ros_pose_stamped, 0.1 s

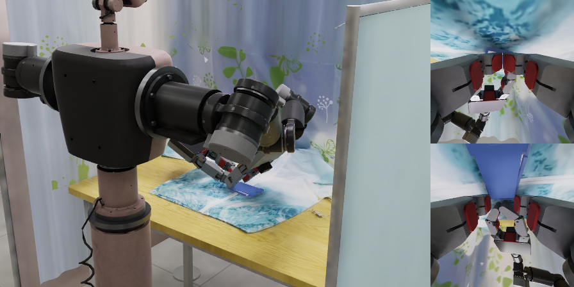R 532 8 31, 12 69 -72, -99 16 -1, 58. L 541 20 27, 15 -85 -50, 98 18 0, 3. Camera -843 -989 752, 74 59 -33, 62 -78 0
right_pose: {position: {x: 0.5324, y: 0.0084, z: 0.0313}, orientation: {x: -0.600, y: 0.706, z: 0.240, w: 0.290}}
right_gripper: {position: 0.0578}
left_pose: {position: {x: 0.5410, y: 0.0197, z: 0.0270}, orientation: {x: 0.556, y: 0.665, z: -0.320, w: 0.383}}
left_gripper: {position: 0.0033}

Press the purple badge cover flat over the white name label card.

right_pose: {position: {x: 0.5297, y: -0.0080, z: 0.0511}, orientation: {x: -0.600, y: 0.705, z: 0.241, w: 0.291}}
right_gripper: {position: 0.0576}
left_pose: {position: {x: 0.5410, y: 0.0196, z: 0.0269}, orientation: {x: 0.556, y: 0.665, z: -0.320, w: 0.383}}
left_gripper: {position: 0.0028}
